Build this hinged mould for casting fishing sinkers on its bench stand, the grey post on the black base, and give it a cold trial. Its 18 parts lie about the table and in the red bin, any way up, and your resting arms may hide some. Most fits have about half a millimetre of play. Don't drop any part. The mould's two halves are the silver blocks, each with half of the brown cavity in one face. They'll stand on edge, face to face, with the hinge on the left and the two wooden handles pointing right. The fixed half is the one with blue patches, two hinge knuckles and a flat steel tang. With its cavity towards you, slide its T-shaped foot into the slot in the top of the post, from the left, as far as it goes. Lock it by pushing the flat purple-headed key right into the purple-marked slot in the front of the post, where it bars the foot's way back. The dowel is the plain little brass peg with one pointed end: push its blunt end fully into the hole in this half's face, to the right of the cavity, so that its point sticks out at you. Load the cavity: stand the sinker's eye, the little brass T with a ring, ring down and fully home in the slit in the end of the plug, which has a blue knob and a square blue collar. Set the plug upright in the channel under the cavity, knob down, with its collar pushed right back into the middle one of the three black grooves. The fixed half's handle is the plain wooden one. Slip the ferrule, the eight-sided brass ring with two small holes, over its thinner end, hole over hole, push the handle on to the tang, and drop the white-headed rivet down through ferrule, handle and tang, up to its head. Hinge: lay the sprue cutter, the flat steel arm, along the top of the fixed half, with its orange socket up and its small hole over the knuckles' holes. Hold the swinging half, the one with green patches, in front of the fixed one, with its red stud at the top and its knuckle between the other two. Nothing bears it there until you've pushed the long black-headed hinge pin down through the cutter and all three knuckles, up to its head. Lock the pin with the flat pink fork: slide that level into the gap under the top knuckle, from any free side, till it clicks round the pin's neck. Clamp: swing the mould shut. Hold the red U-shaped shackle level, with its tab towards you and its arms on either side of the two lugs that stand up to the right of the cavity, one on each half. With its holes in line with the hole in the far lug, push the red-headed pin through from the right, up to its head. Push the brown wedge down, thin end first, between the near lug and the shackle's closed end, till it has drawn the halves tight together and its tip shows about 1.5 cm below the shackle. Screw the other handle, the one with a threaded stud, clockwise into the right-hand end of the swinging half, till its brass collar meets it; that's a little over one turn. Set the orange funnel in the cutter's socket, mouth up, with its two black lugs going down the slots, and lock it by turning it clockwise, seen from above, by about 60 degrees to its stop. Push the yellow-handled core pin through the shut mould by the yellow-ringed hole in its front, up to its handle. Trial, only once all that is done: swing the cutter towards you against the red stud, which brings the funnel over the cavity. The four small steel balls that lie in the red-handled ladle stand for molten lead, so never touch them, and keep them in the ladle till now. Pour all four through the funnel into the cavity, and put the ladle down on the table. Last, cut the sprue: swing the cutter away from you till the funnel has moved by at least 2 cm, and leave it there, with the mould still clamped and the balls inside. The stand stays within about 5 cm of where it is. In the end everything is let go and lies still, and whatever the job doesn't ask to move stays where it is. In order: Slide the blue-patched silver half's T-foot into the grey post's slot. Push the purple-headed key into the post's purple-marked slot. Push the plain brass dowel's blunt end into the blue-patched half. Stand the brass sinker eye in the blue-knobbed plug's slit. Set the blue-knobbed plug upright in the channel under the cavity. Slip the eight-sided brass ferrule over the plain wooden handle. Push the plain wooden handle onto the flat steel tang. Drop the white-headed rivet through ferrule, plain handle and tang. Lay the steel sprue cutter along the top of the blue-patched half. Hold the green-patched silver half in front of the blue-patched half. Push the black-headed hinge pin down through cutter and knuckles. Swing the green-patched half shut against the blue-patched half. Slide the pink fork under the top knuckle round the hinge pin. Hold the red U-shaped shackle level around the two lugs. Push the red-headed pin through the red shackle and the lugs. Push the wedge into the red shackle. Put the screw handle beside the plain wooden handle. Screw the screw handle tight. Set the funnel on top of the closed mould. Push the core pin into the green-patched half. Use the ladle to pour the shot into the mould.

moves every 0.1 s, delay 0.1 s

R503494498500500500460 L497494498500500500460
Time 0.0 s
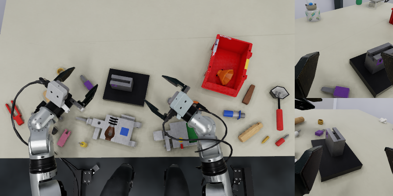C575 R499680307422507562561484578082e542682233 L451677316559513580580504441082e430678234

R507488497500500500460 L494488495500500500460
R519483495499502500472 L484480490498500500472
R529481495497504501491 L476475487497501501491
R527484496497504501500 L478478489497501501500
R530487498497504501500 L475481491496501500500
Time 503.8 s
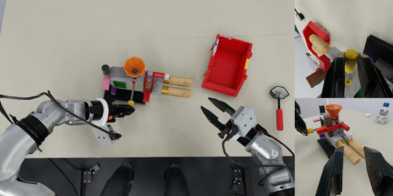C575 R531661292427511568568499573026e569643215 L485677289570569515429570510015e427626252

hold
L500500501
L500500502
L500500503
L500500503
L500500503
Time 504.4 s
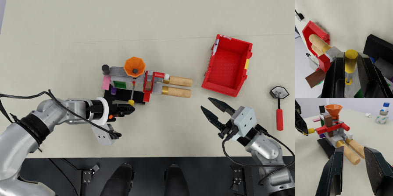C575 R531661292427511568568499573026e569643215 L485677290570570515429569510015e427626252

L500500503
L500500505
L501500507
L500500508
L500499508
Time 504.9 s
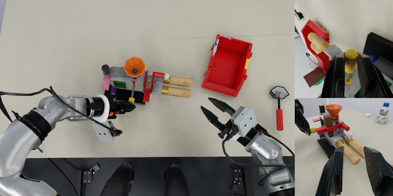C575 R531661292427511568568499573026e569643215 L486677292570570515429569511015e428626254

L500499508
L500499508
L500499508
L500499508
L501499508
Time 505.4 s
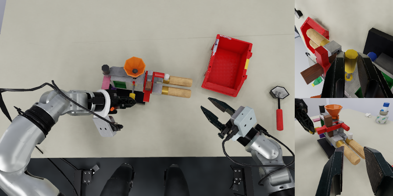C575 R531661292427511568568499573026e569643215 L486677295570570515429569511015e430626256

L500499508
L500499508
L500499508
L500499508
L500499508
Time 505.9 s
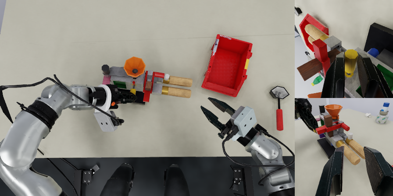C575 R531661292427511568568499573026e569643215 L487677298570570515429569511015e433627258

L500499508
L500499506
L500500505
L500500504
L500499505
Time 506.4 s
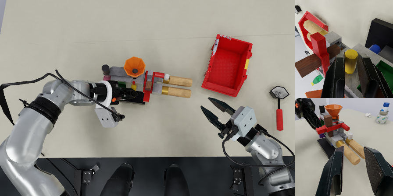C575 R531661292427511568568499573026e569643215 L487677301570570515429569510015e435628260

L499499503
L499500502
L500500502
L500500502
L500500502
L500500502
hold
L500500500
hold
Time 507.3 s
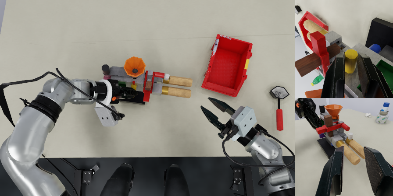C575 R531661292427511568568499573026e569643215 L487677301570570514429570510015e435628260

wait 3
L499499501
L499498501
L499498501
L499498502
L499498502
L499499502
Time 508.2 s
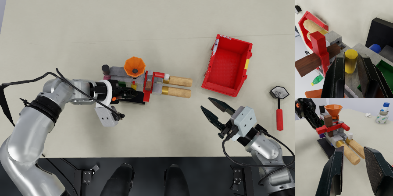C575 R531661292427510568568499573026e569643215 L487677301570570514429570511015e435628260

L499499502
L499499501
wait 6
L500499501500500500514
L500499501500500500512
L500499500499501500509
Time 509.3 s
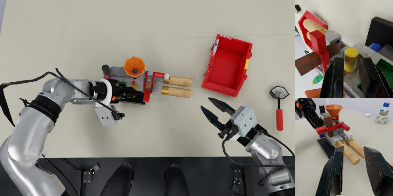C575 R531661292427510568568499573026e569643215 L487677302570570516429569511021e435628260

L502501496
L502501496
L502501497
L501501498
L501501498
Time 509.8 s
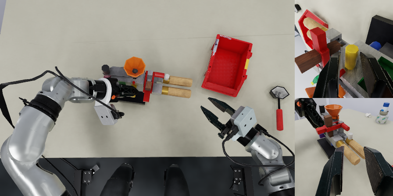C575 R531661292427510568568499573026e569643215 L487676302570570515429569511026e436628260

hold
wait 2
R514503501499507501508 L496496497
R527506502498515502508 L493492493
R538504502498520502500 L491488492503500503500
R539499501501520501500 L491488492506500507500
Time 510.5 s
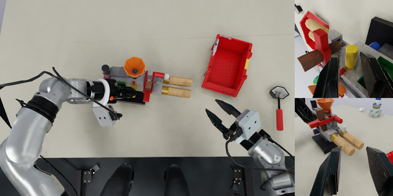C575 R537665291435514575576503565033e569643212 L485675301570570514429569511026e434627259

R527495501502514501500 L495492495506500506500
R528495501503514500500 L496493497508500508500
R532500499501515499500 L495492499511499511500
R531504498500514499500 L495492500511499510500
R532504497500514498500 L496493501511499511500
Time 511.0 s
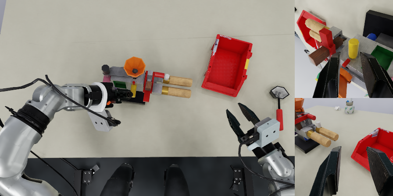C575 R551666290455513588589504545033e568643205 L483670299562575523422559519026e431622254

R537506496500515497500 L496493503511499512500
R535507496499514498500 L497492504511499511500
R535508496499515498500 L498492505511499511500
R538511494499516498500 L498490507512499512500
R535512494499515498500 L499489507512499511500
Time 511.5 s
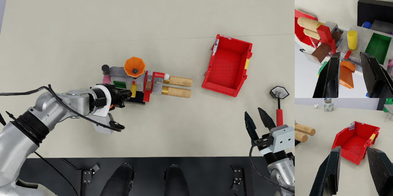C575 R565668287474515595597502526033e567645201 L482667299550579535414543526026e430619251

R536514493499515498500 L500489509512499511500
R536520492498516499500 L502488510513499511500
R534520492498515499500 L502488511512499511500
R532524492497514499500 L501492507508499507500
R531528492497514500500 L500496505504500503500
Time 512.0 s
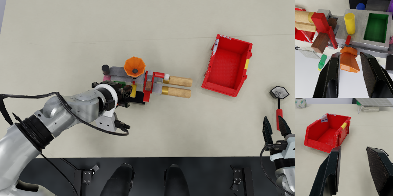C575 R580674284497516599600500503033e566648199 L482663302538579549408526530026e431616251

R530531492496514500500e497520499 L500497503
R520524493496510500500 L499497503
R513523492495507500500 L499498503
R510521493496506500500 L500498503
R510522494496506500500 L500498502
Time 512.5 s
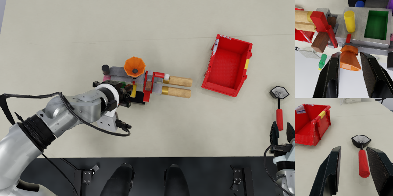C575 R589683282512519597599501488033e565654199 L482662303537578550408524531026e432615251

R509519495496506500500
R507516495497504500500
R505514495497504500500
R504513496498503500500
R503511497498503500500
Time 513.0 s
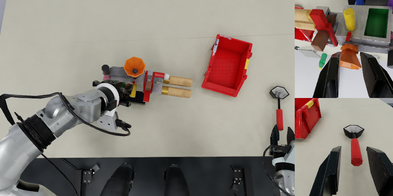C575 R592689280519523596598501480033e565657199 L482662303537578550408523532026e432615251

R504512497498503500500
R504511497498502500500
R502509497
R500506497
R498504498
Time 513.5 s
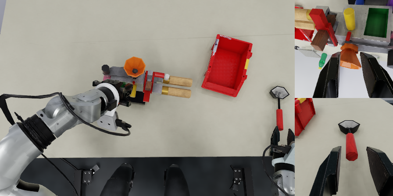C575 R594691279523524594597501477033e564658200 L482662303537578551408523531026e432615251

R498504499
R498504498
R498504498
R499502499
R499502500
hold
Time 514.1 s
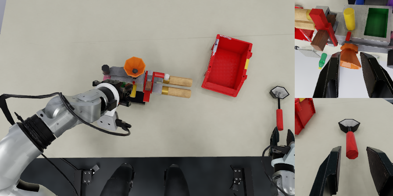C575 R594692279523524594597500477033e564659200 L482662303537578551408523531026e432615251

hold
hold
hold
L501495506505499505540
L503491511510499509540
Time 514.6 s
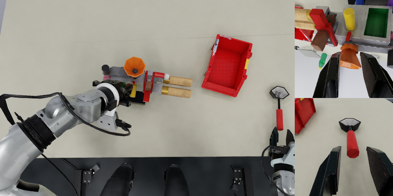C575 R594692279522524594597500477033e564659200 L482662303536578551408523531033e433615251

L505488515512499511526
L506488515512498510507
L506488516511498510500
L505486517511497509500
L503495518508498506500
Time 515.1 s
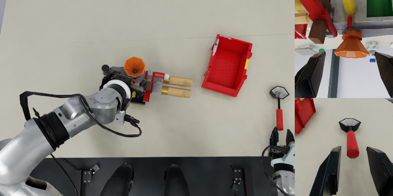C575 R594692279522524594597500477033e564659200 L486658308525574563406503533065e438613254

L502502517505498502500
L500507515
L500507512
L499506511
L499505510
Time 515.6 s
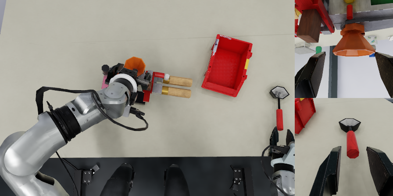C575 R594692279522524594597500477033e564659200 L488660314521571567405499532065e442614257

L498505509
L498505508
L498505508
L499503507
L498501505
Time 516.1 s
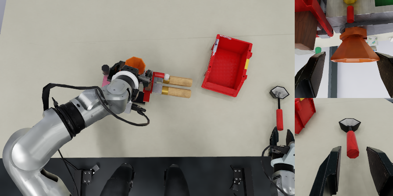C575 R594692279522524594597500477033e564659200 L488663316521571567405499532065e444615258

L498500503
L497500502
L497500502
L497500502
L498500502
L498499501
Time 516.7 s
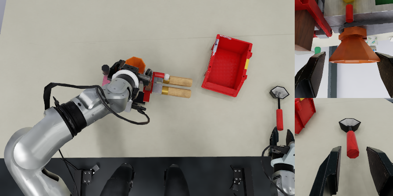C575 R594692279522524594597500477033e564659200 L488663317521571567405498532065e444616259

L499500501
hold
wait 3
L500500500500500500481
L500500500500500500481
L500500500500500500489
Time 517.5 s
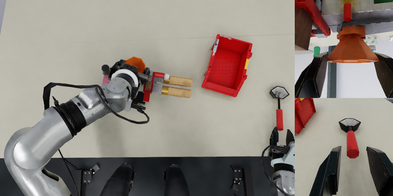C575 R594692279522524594597500477033e564659200 L488663318521570568405498531056e444616259

L500500500500500500493
L500500500500500500493
L500500500500500500493
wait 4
L500500498499503500490
L500500496499506500490
L500500495499508500490
L500500494500509501490
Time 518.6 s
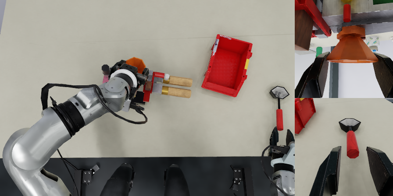C575 R594692279522524594597500477033e564659200 L488663317524571566406499535054e443616258

L500500494500508501490
L500500494500508501490
L499500494500507501490
L499500493500507501490
L499500495500504501490
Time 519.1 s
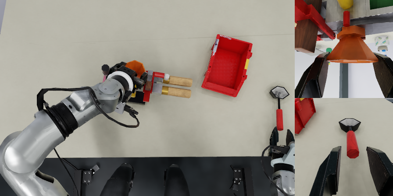C575 R594692279522524594597500477033e564659200 L488663315532571563411500545054e441615257

L500500497
L500500498
L500500498
L500500498
L500500498
L500500498
hold
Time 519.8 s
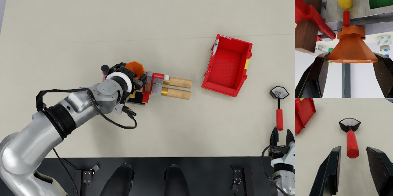C575 R594692279522524594597500477034e564659200 L488663314533571562412499547054e440615257

hold
hold
hold
L500500500500500500516
L500500500500500500516
L501499501501500499511
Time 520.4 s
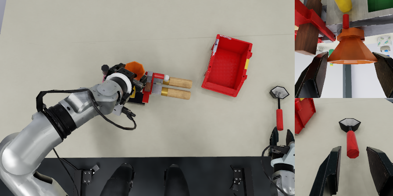C575 R594692279522524594597500477034e564659200 L487663313532572561412498548062e440615257

L502499501
L502499501
hold
hold
hold
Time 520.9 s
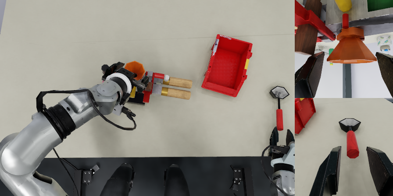C575 R594692279522524594597500477034e564659200 L488663314532571562412498548068e440615257

hold
hold
hold
R501504505 L498498498500500500495
R502508510 L496495496500500500495
R502513512 L493491492
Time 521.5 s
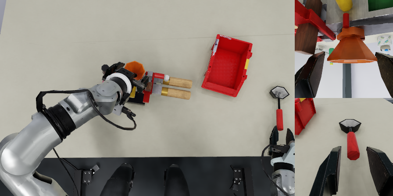C575 R594693281522523595597501477034e564659201 L488663313533571562412499548066e439615256

R503516510 L491487489500501501500
R503513508 L488485486500504501500
R503509507 L485484484499506501500
R502506507 L477484483499510502500
R502505508 L471485482499511502500
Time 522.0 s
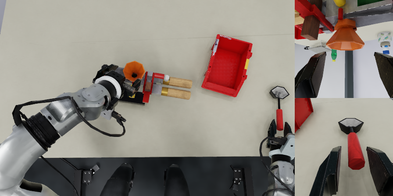C575 R595696286522524595597501477034e564664206 L483656309537570561415500552064e434613250

R501504505 L476491487499508503500
R500503501 L477495490499507503500
R499502500 L479497493499507502500
L475495495500505502500
L479496496500504502500
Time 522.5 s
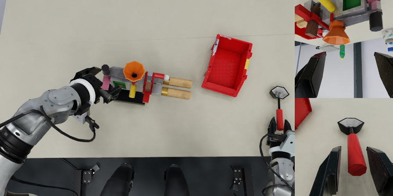C575 R596697287522524594597501477034e564664208 L472651304545570555422500563064e427614243

L483498497500503502500
L484499499
L487500499500501502500
L488499499500501501500
L489500499499501501500
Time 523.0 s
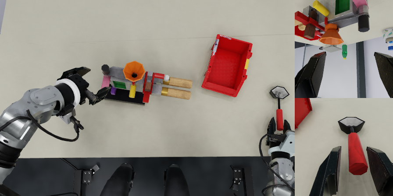C575 R595698287522525594597501477034e564664208 L467650303547570553425499566064e424616240

L489499500499501501500
L489500500
L491500500
L494501500
L497501500
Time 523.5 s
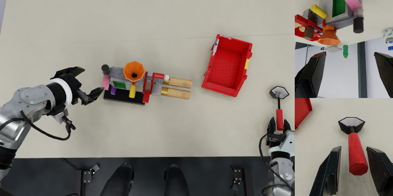C575 R595698287522525594597501477034e564664208 L463649302548571552427500568064e423616239

L498501501
L498501501
L498501500
hold
hold
hold
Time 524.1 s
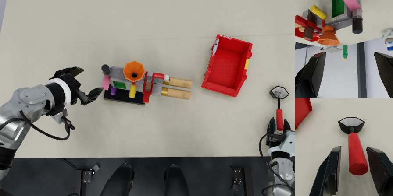C575 R595698287522525594597501477034e564664208 L463649302547571552427500568064e423616239

hold
hold
R500500500500500500473
R500500500500500500473
R500500500500500500485
R500500500500500500490
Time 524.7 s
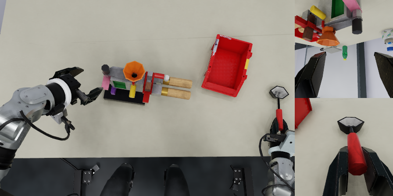C575 R595698287522525594597501477017e564664208 L463649302547571552426499568064e423616239

R500500500500500500490
R500500500500500500490
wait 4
R498482501501499499490
R496463502501497499490
R486449507504492498490
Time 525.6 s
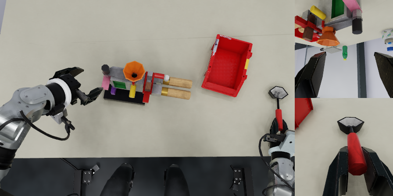C575 R595697287521526594598500478017e564664208 L463649302547571552426499568064e423616239

R477444514508488497490
R466450515508484496490
R461455513506482496490
R459462512505482497490
R460468511505483498490
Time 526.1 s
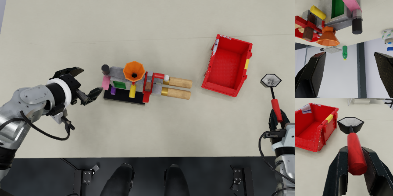C575 R583678291502522597600493500017e567652205 L463649302547571552426499568064e423616239

R468476508504486499490
R469480507503487499490
R466481507503486500490
R468483507503487501490
R466483508503487501490
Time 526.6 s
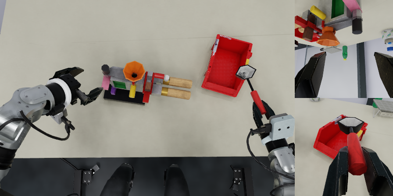C575 R567671295479521596597491523017e568647207 L463649302547571552426499568064e423616239

R464485507502486502490
R467488506501487502490
R467487505501487502490
R465487505501486501490
R468487504502487501490
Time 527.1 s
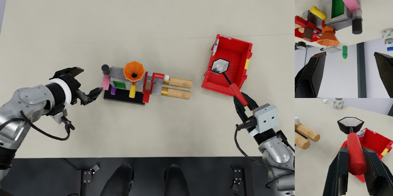C575 R552665298460519589590491543017e569646212 L463649302547571552426499568064e423616239

R468487504501486501490
R467485504501486501490
R475488503501489501490
R478490502500491500490
R476486503501489499490
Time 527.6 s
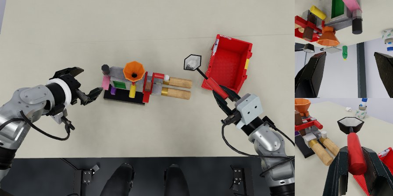C575 R538660301441518579579490561017e569644219 L463649302547571552426499568064e423616239

R472480503502487498490
R474482502501488497490
R477485502500490496490
R477483501501490496490
R478484501502490496490
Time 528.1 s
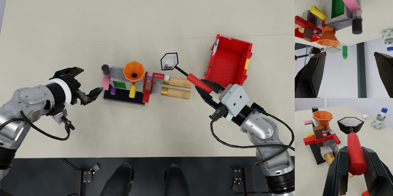C575 R525652301427519566564485575017e568644226 L463649302547571552426499568064e423616239

R478484502502491495490
R480489506501494496490
R483495508500497498490
R487500509
R489498509501500500490
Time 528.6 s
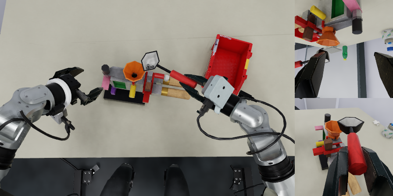C575 R515647303421524557553480582017e565643235 L463649302547571552426499568064e423616239

R491495508
R495495506
R496495505
R495494506
R492494507502500501490
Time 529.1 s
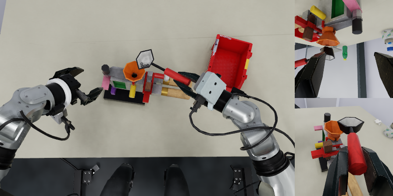C575 R512648305422525557553480582017e564644238 L463649302547571552426499568064e423616239

R492494507
R495495506
R498494504
R499493503
R499492503503500501490
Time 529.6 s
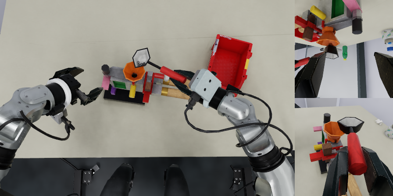C575 R510649306422526556553480583017e562645240 L463649302547571552426499568064e423616239

R499492503503500501490
R498492502503500501490
R498493501
R499495501
R500496501
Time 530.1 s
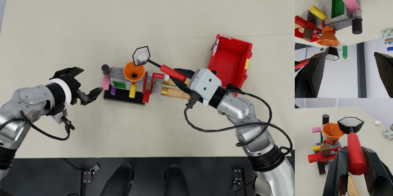C575 R509648307422525557553479582017e562645240 L463649302547571552426499568064e423616239

R500497500
R500498500
hold
hold
hold
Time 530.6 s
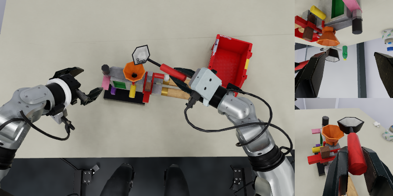C575 R509647307422524557553478582017e562645240 L463649302547571552426499568064e423616239

hold
R500500500503500499490
R500501499507501497490
R501502500510501495490
R501503499511501494490
R500501498515501491490
R499501497518501489490
